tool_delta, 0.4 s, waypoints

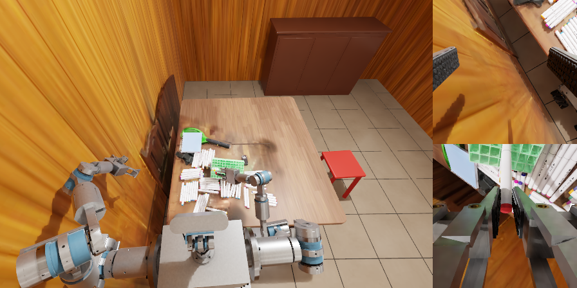R 3 1103 643, -49 69 53, 12 66 -74, 13. L -448 866 550, -2 83 56, 83 32 -46, 93. Camera 1325, -1 78 62, 100 1 0

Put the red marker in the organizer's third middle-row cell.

R515500521499500499487 L499502501
